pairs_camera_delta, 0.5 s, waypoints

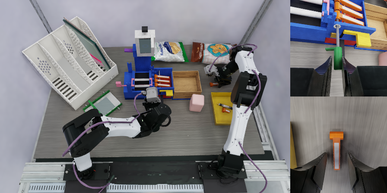R 414 -76 1118, -39 47 79, -9 -88 47, 38. L 58 27 964, 9 -65 75, 96 -15 -25, 15. Camera 964, -2 -49 -87

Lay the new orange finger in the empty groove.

R: position x=+1 y=-1 z=-5 rotation rx=-0.7 ry=+0.2 rz=+0.2 grip=-38 | L: position x=+0 y=+0 z=+0 rotation rx=+0.0 ry=+0.0 rz=+0.0 grip=-15
